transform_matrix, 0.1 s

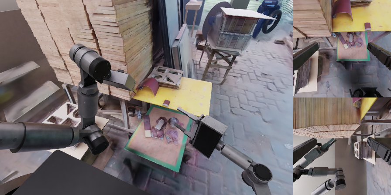R 556 52 140, 40 92 0, 0 0 -100, 92. L 583 316 201, 62 -1 -79, -1 -100 0, 92. Base. Head 23 40. Camera 136 22 590, 71 30 -64, 39 -92 0
right matrix: 0.916 0.002 0.402 0.556 -0.402 -0.004 0.916 0.052 0.003 -1.000 -0.002 0.140; gripper: 0.092
left matrix: 0.785 -0.013 0.619 0.583 -0.013 -1.000 -0.005 0.316 0.619 -0.004 -0.785 0.201; gripper: 0.092
base: 0.000 0.000 0.000
head: 0.398 0.698

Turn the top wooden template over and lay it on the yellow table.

right matrix: 0.916 0.002 0.402 0.556 -0.402 -0.004 0.916 0.052 0.003 -1.000 -0.003 0.140
left matrix: 0.785 -0.013 0.619 0.583 -0.013 -1.000 -0.006 0.317 0.619 -0.004 -0.785 0.201
base: 0.009 -0.005 0.000
